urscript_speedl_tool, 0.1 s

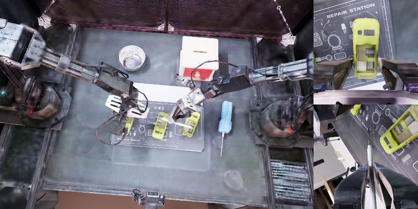R 66 757 238, -73 58 -36, 53 81 25, 7. L -94 820 282, -6 100 -4, -95 -5 31, 46. Camera 865, 2 93 37, 100 -2 0

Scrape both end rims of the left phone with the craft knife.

speedl(in_tool([0.000, 0.000, 0.000, 0.00, 0.00, 0.00]), a=5) # right
rq_move(255) # right
speedl(in_tool([0.005, 0.060, 0.004, 0.21, -0.04, -2.01]), a=5) # left
rq_move(252) # left
